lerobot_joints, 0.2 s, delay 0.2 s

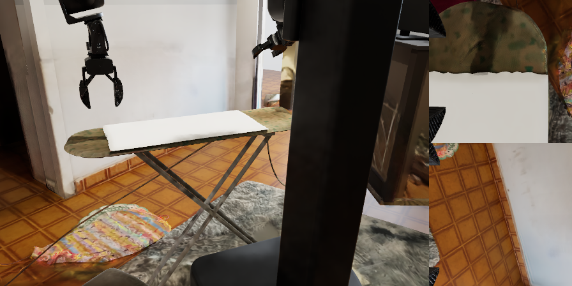R joints -10 -11 3 -103 -11 53 4, 589 -237 199, 80 12 -59, 13 -99 -2, 105. L joints -46 79 -71 -85 98 59 14, 293 515 119, 0 2 -100, 1 -100 -2, 77. Camera -864 594 430, 86 -35 -37, -38 -93 0
{"right_j1.pos": -9.8, "right_j2.pos": -11.5, "right_j3.pos": 2.5, "right_j4.pos": -103.3, "right_j5.pos": -11.3, "right_j6.pos": 53.0, "right_j7.pos": 3.5, "right_grip.pos": 100, "left_j1.pos": -45.8, "left_j2.pos": 79.1, "left_j3.pos": -71.2, "left_j4.pos": -85.3, "left_j5.pos": 97.6, "left_j6.pos": 59.4, "left_j7.pos": 13.8, "left_grip.pos": 73}

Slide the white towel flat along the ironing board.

{"right_j1.pos": -9.8, "right_j2.pos": -11.5, "right_j3.pos": 2.5, "right_j4.pos": -103.3, "right_j5.pos": -11.3, "right_j6.pos": 53.0, "right_j7.pos": 3.5, "right_grip.pos": 100, "left_j1.pos": -50.6, "left_j2.pos": 83.1, "left_j3.pos": -66.8, "left_j4.pos": -95.5, "left_j5.pos": 116.1, "left_j6.pos": 66.0, "left_j7.pos": 31.6, "left_grip.pos": 76}
